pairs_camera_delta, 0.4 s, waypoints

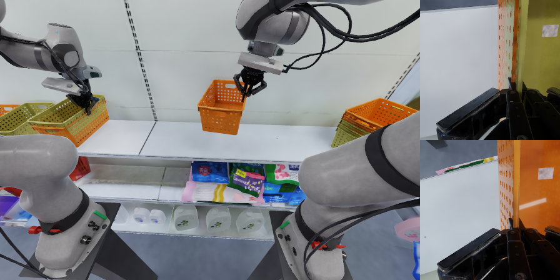R 136 -164 691, -18 74 65, -96 -29 7, 4. L -567 -128 804, -19 75 63, -97 -23 -2, 6. Camera 622, 0 -74 -68

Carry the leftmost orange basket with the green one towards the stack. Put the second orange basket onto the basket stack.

R: position x=+58 y=-18 z=-41 rotation rx=+0.6 ry=+4.3 rz=+4.5 grip=-4 | L: position x=+40 y=-9 z=-22 rotation rx=+0.7 ry=+0.9 rz=+1.1 grip=-6
